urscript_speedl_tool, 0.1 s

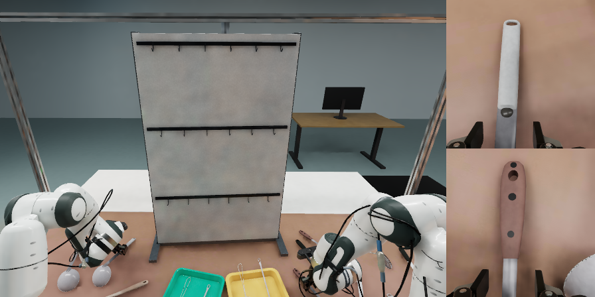R 405 1028 811, -6 98 20, 96 0 29, 48. L -548 1023 1010, 9 91 40, 98 0 -22, 51. Camera 1057, 0 38 92, 100 0 0

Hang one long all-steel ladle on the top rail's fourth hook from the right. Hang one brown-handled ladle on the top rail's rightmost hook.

speedl(in_tool([0.000, 0.000, 0.000, 0.00, 0.00, 0.00]), a=5) # right
rq_move(115) # right
speedl(in_tool([-0.005, 0.000, 0.002, 0.00, 0.00, 0.00]), a=5) # left
rq_move(108) # left
